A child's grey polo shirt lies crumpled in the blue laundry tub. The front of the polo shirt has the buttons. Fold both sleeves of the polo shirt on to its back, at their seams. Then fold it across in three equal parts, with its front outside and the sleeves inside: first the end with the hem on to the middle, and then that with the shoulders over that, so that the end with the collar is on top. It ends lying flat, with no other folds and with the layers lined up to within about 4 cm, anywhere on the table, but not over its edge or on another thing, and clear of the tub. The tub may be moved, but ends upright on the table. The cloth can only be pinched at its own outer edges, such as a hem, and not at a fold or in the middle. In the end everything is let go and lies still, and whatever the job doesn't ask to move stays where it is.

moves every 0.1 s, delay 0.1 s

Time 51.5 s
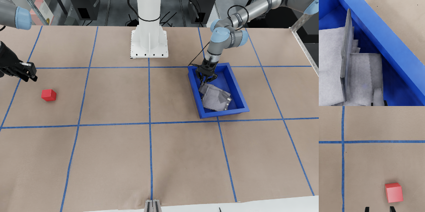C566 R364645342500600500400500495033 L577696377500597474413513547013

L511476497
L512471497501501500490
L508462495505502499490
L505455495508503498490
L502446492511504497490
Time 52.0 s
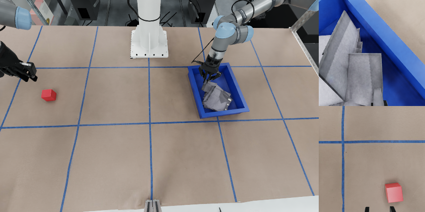C566 R364645342500600500400500495033 L580688376500597475413512548013

L499440490513504497490
L496435487514505496490
L494432486515505496490
L489424482515508493490
L483416479515510490490
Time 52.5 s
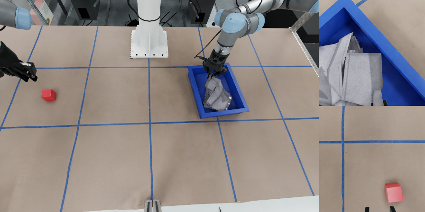C566 R364645342500600500400500495033 L579670372503599488416509553013

L479409475515513488490
L475403472515514486490
L474400470515515485490
L473398468515516484490
L472396465511518482490
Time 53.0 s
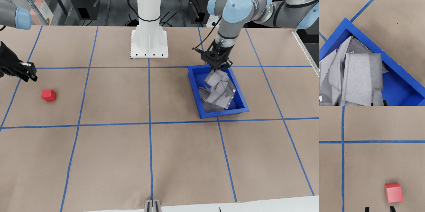C566 R364645342500600500400500495033 L573644364516599502425510565013

L471394463508521481490
L470393459505523480490
L468393457503525479490
L465396455502525478490
L462398454501526478490
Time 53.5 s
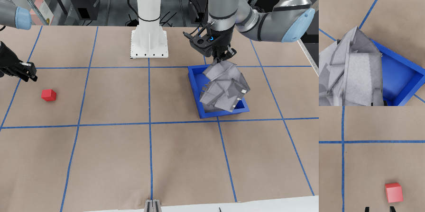C566 R364645342500600500400500495033 L564613352536593505444518581013

L458403454500526478490
L455407453499526479490
L449414453497526480490
L443420453496527481490
L435430453496527482490
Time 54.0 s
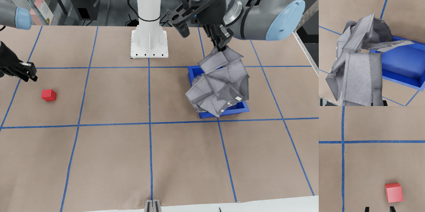C566 R364645342500600500400500495033 L551585338555583491473528592013

L429438453495528483490
L421447452494528484490
L415455452493528485490
L408462452492528487490
L403468453491529488490
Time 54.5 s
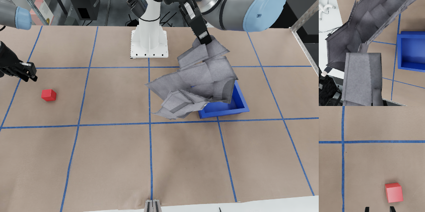C566 R364645342500600500400500495033 L530567323564571470506535594013

L398474453491529489490
L394479453490530490490
L391483453490530490490
L388487453490530491490
L386489454490529491490
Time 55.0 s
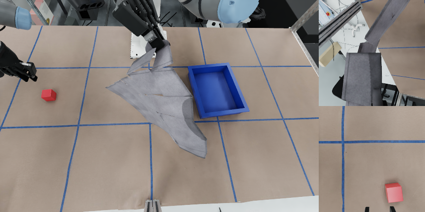C566 R364645342500600500400500495033 L500559308558560444538541583013

L384490454490529491490
L387491456490528491490
L390492457490528491490
L399493461491526492490
L407494464491524492490
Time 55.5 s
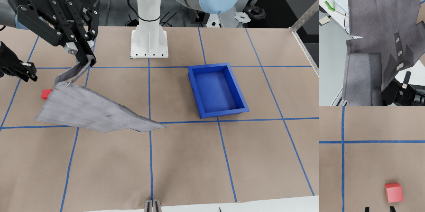C566 R364645342500600500400500495033 L466556294543548423564544563013

L419494469492521493490
L428495473493518494490
L437495477494516495490
L444496479495514496490
L455496484496511496490
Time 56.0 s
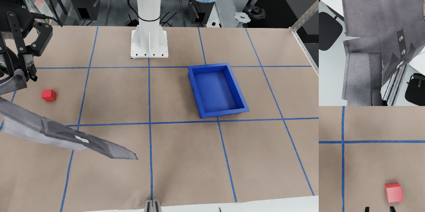C566 R364645342500600500400500495033 L442555284528539412579543544013

L464497487497509497490
L476498492498506498490
L485499496499504499490
L491499498
L495500500
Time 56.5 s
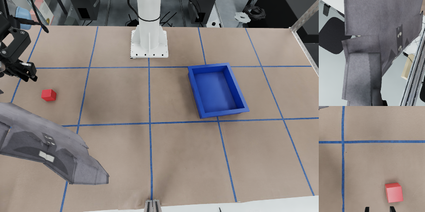C566 R364645342500600500400500495033 L432554280522535409584542536013

L496500500
L497500501
L498500501
hold
hold
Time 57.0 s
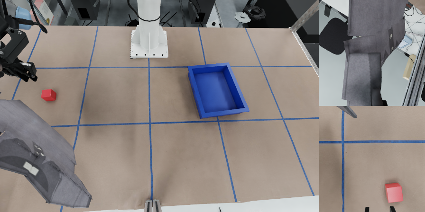C566 R364645342500600500400500495033 L431554280521535409584542535013

hold
hold
hold
hold
hold
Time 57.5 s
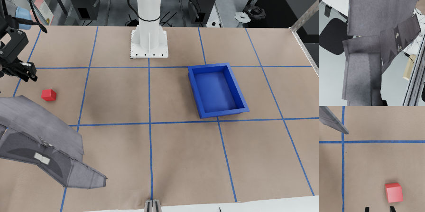C566 R364645342500600500400500495033 L431554280521535409584542535013

hold
hold
hold
hold
hold
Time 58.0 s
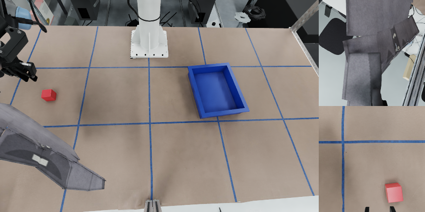C566 R364645342500600500400500495033 L431554280521535409584542535013

hold
hold
hold
hold
hold
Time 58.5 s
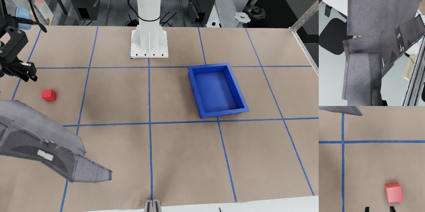C566 R364645342500600500400500495033 L431554280521535409584542535013

hold
hold
hold
hold
hold
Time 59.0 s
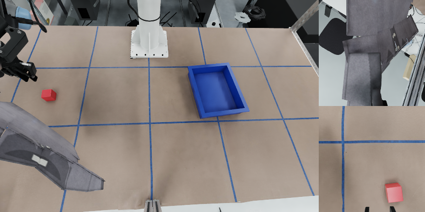C566 R364645342500600500400500495033 L431554280521535409584542535013

hold
hold
hold
hold
hold
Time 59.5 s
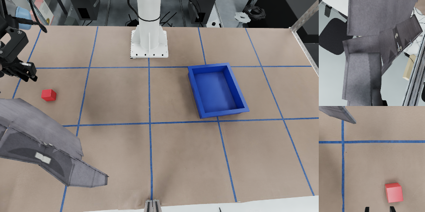C566 R364645342500600500400500495033 L431554280521535409584542535013

hold
hold
hold
hold
hold
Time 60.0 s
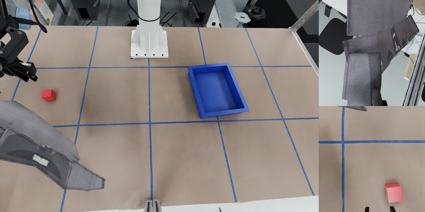C566 R364645342500600500400500495033 L431554280521535409584542535013

hold
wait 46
L500500500500500500488
L500500500500500500488
L500500500500500500488
hold
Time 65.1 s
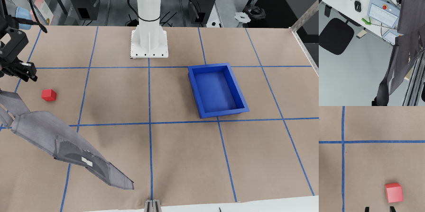C566 R364645342500600500400500495033 L431554280521535409584542535012

hold
hold
hold
hold
hold
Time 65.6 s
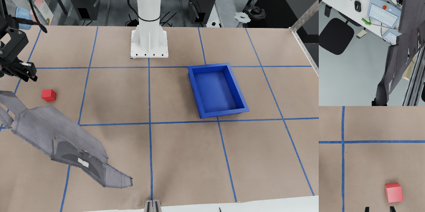C566 R364645342500600500400500495033 L431554280521535409584542535011

hold
hold
hold
hold
hold
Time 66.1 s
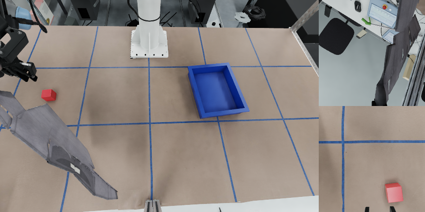C566 R364645342500600500400500495033 L431554280521535409584542535011

hold
hold
hold
L502505502500499500490
L504511504501498499490
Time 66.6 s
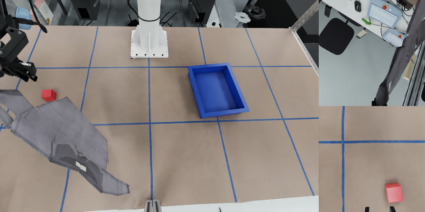C566 R364645342500600500400500495033 L431554280521535409584542535011

L509522509502496499490
L513533514503495498490
L521543523505492498490
L529549531507489497490
L540554543509485497490
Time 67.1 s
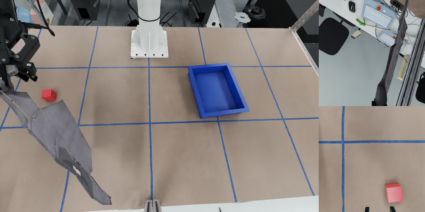C566 R364645342500600500400500495033 L435561283525537411583540540011

L550558552511482496490
L558566564513478496490
L563571573515474497490
L565577581517471499490
L565581587519468500490
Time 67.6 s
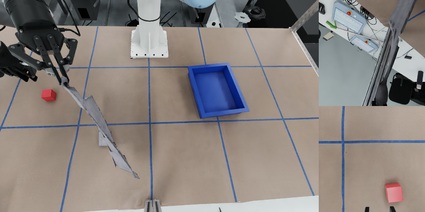C566 R364645342500600500400500495033 L449578299543546423574531560011

L564584590519466501490
L563585592520465501490
L563586592520465502490
L562587592520465502490
L559587589519466504490
